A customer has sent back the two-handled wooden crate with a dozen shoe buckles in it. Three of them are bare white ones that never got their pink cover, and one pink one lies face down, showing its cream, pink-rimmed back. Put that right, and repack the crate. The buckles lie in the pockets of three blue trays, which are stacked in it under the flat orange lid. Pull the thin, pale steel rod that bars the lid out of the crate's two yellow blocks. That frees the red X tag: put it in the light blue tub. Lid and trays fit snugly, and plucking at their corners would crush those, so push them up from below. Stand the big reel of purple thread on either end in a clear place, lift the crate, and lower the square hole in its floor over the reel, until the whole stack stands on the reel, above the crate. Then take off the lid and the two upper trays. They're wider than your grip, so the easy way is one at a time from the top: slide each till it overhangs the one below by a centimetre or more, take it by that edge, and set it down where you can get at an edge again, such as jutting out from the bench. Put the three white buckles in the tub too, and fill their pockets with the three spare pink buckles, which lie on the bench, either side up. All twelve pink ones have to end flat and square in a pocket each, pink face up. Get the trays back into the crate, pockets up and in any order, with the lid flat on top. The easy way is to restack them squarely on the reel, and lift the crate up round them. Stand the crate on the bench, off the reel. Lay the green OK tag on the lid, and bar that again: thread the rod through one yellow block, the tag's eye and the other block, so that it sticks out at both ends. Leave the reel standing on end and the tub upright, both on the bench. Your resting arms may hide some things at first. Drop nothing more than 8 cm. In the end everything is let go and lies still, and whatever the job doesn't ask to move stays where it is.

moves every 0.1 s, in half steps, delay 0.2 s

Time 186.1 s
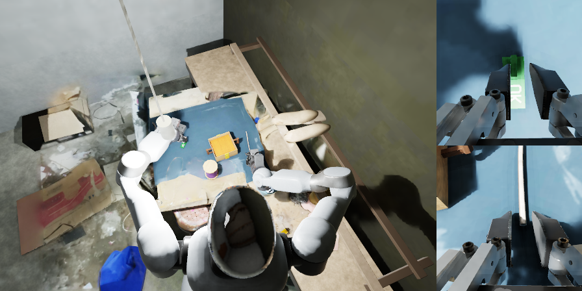C560 R543830425491563577599503510021e615727335 L443831451521591537592494462020e413715346

R502502500500498500480 L495504503
R502502500500498500480
R504502499500500500488
R504502499500500498495
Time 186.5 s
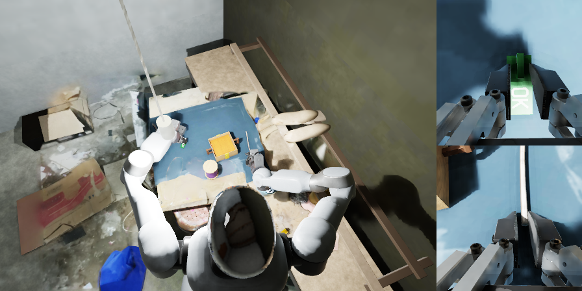C560 R543830425490562577599503511006e615728335 L442833451520591537593495463020e416716347

R504502499500500498495
R504500499500500500495
L502500500500500500480
L502500500500500500480
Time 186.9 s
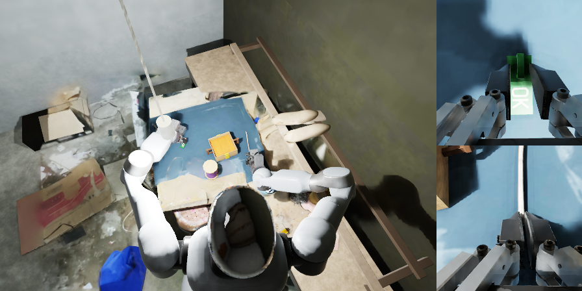C560 R543830425490562577599503511006e615728335 L442833451520591537593495462017e416716347

L500500500500500500488
hold
hold
hold
